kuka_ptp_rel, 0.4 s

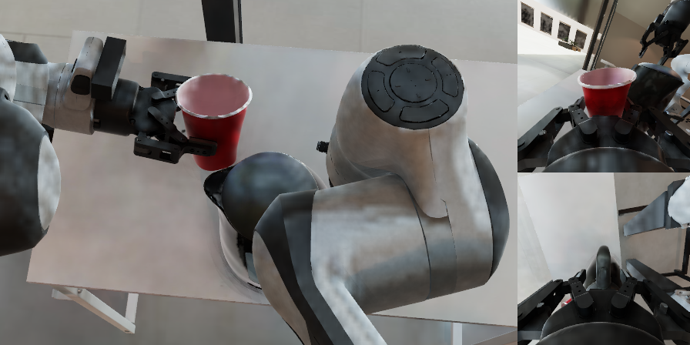R joints 7 -24 18 -152 8 131 71, 361 -90 240, 2 0 -100, -99 15 -2, 70. L joints -2 40 12 -118 -80 86 91, 499 87 106, -7 -99 -14, -92 1 38, 77. Camera 133 -3 1019, 32 3 -95, 8 -100 0

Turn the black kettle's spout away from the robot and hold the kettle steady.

R: PTP_REL {A1 0.00, A2 1.76, A3 0.15, A4 -0.77, A5 -0.29, A6 2.47, A7 0.28}
R: GRIP(70.0)
L: PTP_REL {A1 3.83, A2 1.96, A3 1.32, A4 0.71, A5 2.58, A6 -7.40, A7 -35.92}
L: GRIP(77.0)
